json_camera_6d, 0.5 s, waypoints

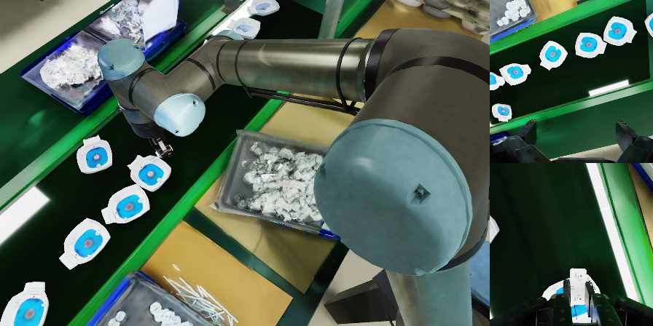R -213 -31 800, -1 47 88, 57 73 -38, 18. L -496 219 281, -27 9 96, -84 47 -28, 88. Camera 776, 0 -47 -88
{"right": {"position": [-0.213, -0.031, 0.800], "rotation": [0.824, -0.496, 0.274, 0.566, 0.729, -0.384], "gripper": 0.018}, "left": {"position": [-0.496, 0.219, 0.281], "rotation": [0.476, 0.878, 0.054, -0.837, 0.470, -0.279], "gripper": 0.088}}

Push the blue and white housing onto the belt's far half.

{"right": {"position": [-0.306, -0.020, 0.826], "rotation": [0.575, -0.720, 0.388, 0.818, 0.510, -0.266], "gripper": 0.000}, "left": {"position": [-0.496, 0.219, 0.281], "rotation": [0.476, 0.878, 0.054, -0.837, 0.471, -0.279], "gripper": 0.088}}
